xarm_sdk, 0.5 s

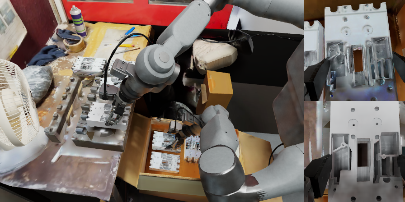R 651 78 363, 48 0 -88, -1 -100 -1, 74. L 445 2 61, 53 0 -85, -1 -100 0, 74. Camera 457 451 990, 8 -58 -81, -99 -13 0
right.set_servo_cartesian([651.1, 77.8, 363.0, -179.7, -28.9, -0.9])
right.set_gripper_position(627)
left.set_servo_cartesian([444.5, 2.2, 60.9, -179.9, -32.3, -0.6])
left.set_gripper_position(627)

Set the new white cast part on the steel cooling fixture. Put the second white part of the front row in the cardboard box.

right.set_servo_cartesian([653.7, 90.3, 334.9, -180.5, -28.8, 0.0])
right.set_gripper_position(283)
left.set_servo_cartesian([443.9, 3.0, 41.4, -180.0, -32.4, -0.5])
left.set_gripper_position(285)
